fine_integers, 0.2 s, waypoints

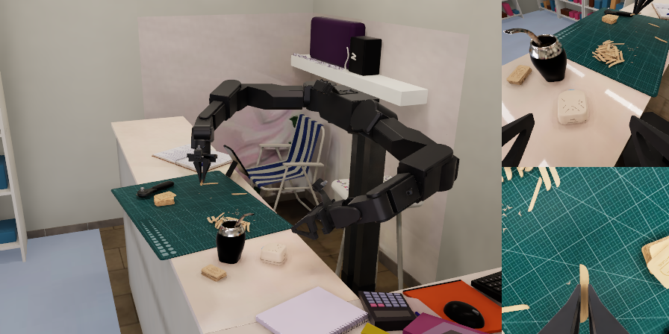R 552 -25 84, 14 34 -93, 91 -41 -1, 7. L 397 493 126, 58 -69 -43, -77 -64 0, 99. Camera 982 1689 772, -32 -88 -34, -94 34 0
55157,-2469,8362,-24337,-15729,-4516,722,39705,49274,12610,21122,-9845,13320,9939

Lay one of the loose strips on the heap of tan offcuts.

54026,3251,9362,-23750,-16477,-4605,172,39751,49275,12615,21103,-9967,13279,10000
